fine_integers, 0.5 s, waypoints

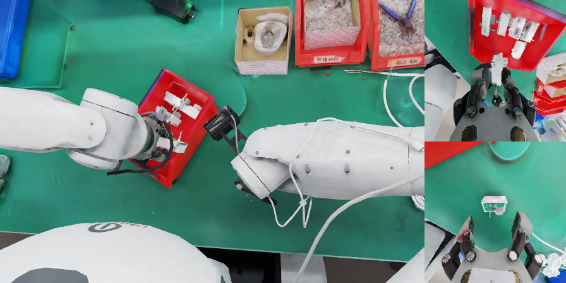R 289 -113 86, 22 21 -95, 68 -74 -1, 88. L 297 80 185, 15 6 -99, 95 -30 12, 21. Camera 151 -200 850, 21 24 -95, 5 -97 -23
28860,-11271,8583,-27889,-10824,-4321,8813,29663,7964,18476,24867,18413,2378,2120

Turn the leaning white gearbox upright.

28828,-11232,8009,-27883,-10862,-4310,8773,33132,9272,18668,25034,15791,2501,0
